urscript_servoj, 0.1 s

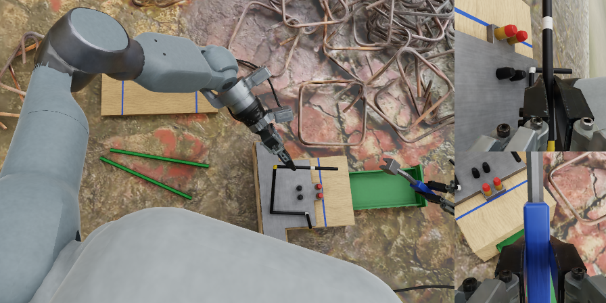R joints 8 3 -81 90 40 19 -51, 322 -346 267, 11 66 -74, 99 -16 0, 16. L joints 1 -70 95 -58 -95 19 59, 301 -81 171, -46 -80 -39, -50 -13 86, 8. Camera 108 20 1174, 18 6 -98, 31 -95 0
servoj([0.1346, 0.0598, -1.4055, 1.5646, 0.6956, 0.3268, -0.8988]) # right
rq_move(215) # right
servoj([0.0112, -1.2237, 1.6526, -1.0068, -1.6646, 0.3309, 1.0309]) # left
rq_move(235) # left

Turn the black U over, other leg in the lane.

rq_move(255) # right
servoj([0.0221, -1.2488, 1.6572, -0.9561, -1.6306, 0.2836, 1.0110]) # left
rq_move(255) # left
